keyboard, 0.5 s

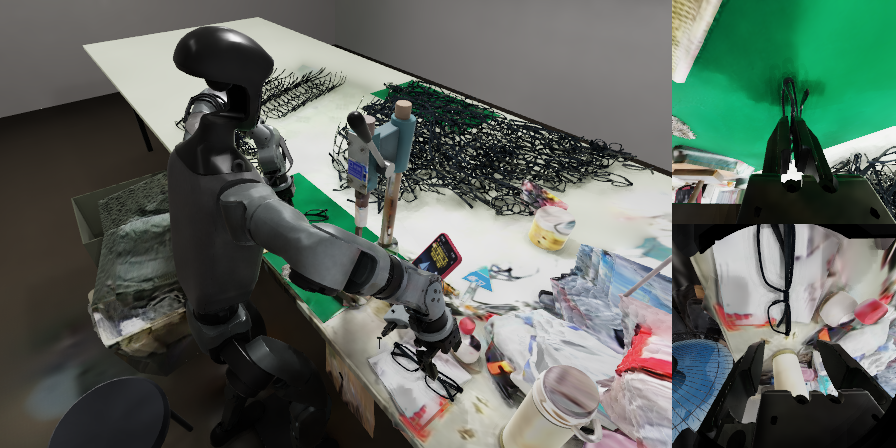R 180 586 332, 34 93 -11, 69 -17 70, 59. L -124 634 789, 20 98 2, 6 -3 100, 3. Camera 665, 0 65 76, 100 0 0

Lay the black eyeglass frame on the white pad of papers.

L> d1 r25 s1 x3
